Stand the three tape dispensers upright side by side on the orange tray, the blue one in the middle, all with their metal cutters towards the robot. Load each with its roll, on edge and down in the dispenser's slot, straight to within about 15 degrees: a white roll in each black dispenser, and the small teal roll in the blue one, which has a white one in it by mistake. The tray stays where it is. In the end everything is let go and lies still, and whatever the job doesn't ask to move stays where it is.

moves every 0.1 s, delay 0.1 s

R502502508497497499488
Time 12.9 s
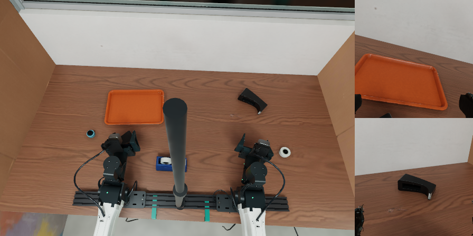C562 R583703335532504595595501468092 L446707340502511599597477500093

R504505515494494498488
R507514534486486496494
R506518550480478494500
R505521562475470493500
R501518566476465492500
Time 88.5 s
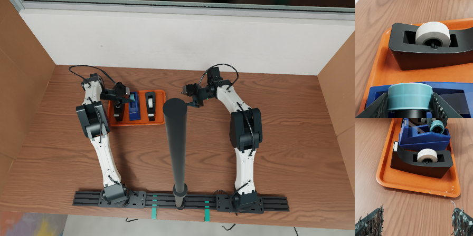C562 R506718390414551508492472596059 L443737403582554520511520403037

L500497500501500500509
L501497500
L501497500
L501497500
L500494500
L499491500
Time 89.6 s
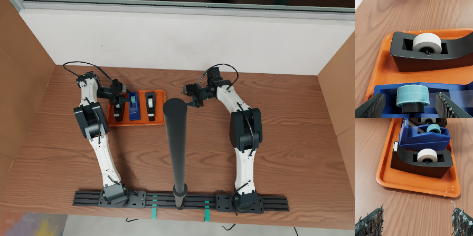C562 R506718390414551508492472596059 L439729401582554520514516402048

L453477494488465503500
L459486489479458500500
L461495487474454496500
L459501486472451495500
L456502486472450495500
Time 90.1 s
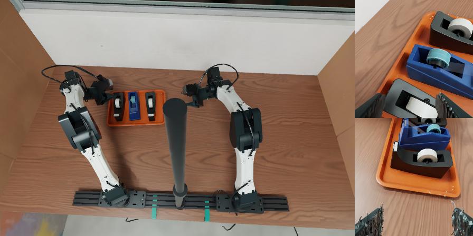C562 R506718390414551508492472596059 L422720401562562548553512416048

L453502487473449496500
L452501488475448497500
L450502488477448499500
L449501488478448500500
L447500487479448501500
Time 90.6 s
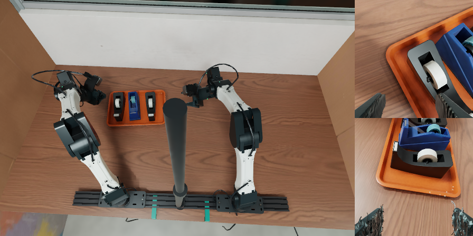C562 R506718390414551508492472596059 L407720398531578555591492460048

L445497487480447502500
L444491492483450505500
L445494494484452506500
L451504494485458504500
L457511494486464503500
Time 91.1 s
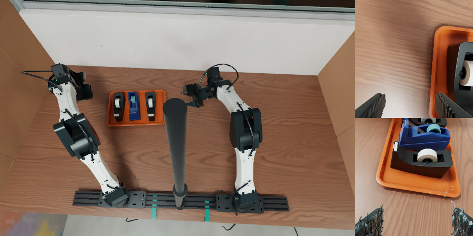C562 R506718390414551508492472596059 L392716395500590543598492517048

L467511496490473503500
L472508498494479504500
L479507499496486503500
L483507500497491503500
L486509500497494502500
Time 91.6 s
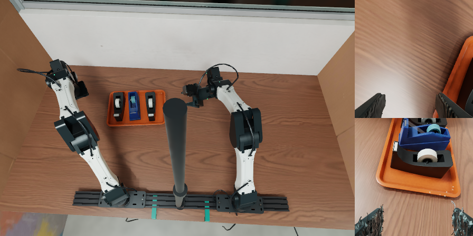C562 R506718390414551508492472596059 L385716394489594533591496542048

L488509500497495502500
L488509501498496502500
L489509501498496501500
L491508500498497501500
L493505500
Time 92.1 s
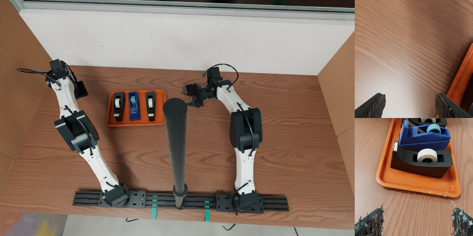C562 R506718390414551508492472596059 L383718395487594531589498545048

L497501500
hold
hold
hold
hold
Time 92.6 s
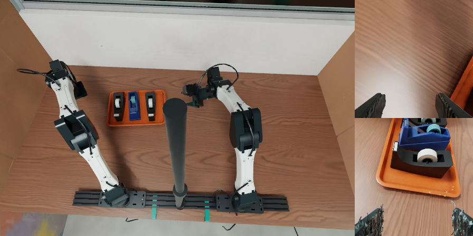C562 R506718390414551508492472596059 L381719395485594530588499547048

hold
hold
hold
hold
hold
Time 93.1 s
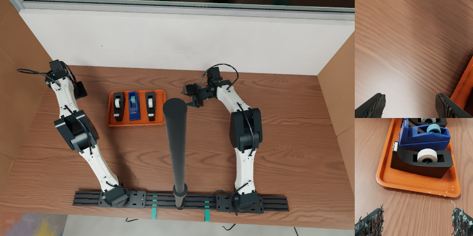C562 R506718390414551508492472596059 L381719395485594530588499547048

hold
hold
hold
hold
hold
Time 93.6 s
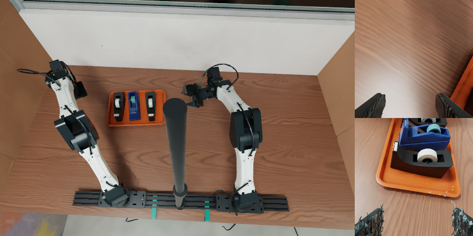C562 R506718390414551508492472596059 L381719395485594530588499547048

done
